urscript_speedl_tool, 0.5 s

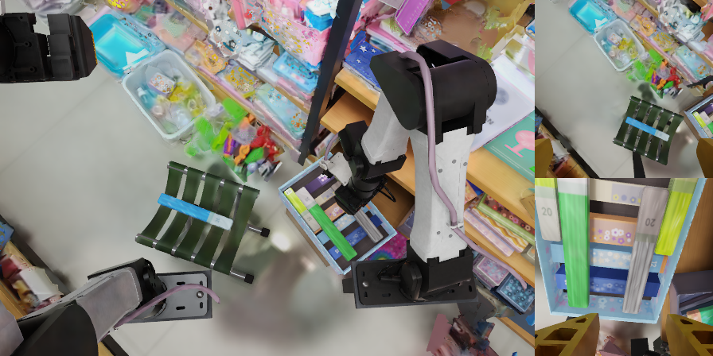R 209 886 215, 6 100 -4, 72 -2 69, 41. L -266 378 262, -4 85 52, 100 1 6, 93. Camera 704, 0 96 28, 100 0 0

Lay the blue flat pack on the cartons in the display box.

speedl(in_tool([0.074, -0.105, -0.059, 0.01, 0.01, -0.17]), a=5) # right
rq_move(143) # right
speedl(in_tool([0.000, 0.000, 0.000, 0.00, 0.00, 0.00]), a=5) # left
rq_move(0) # left
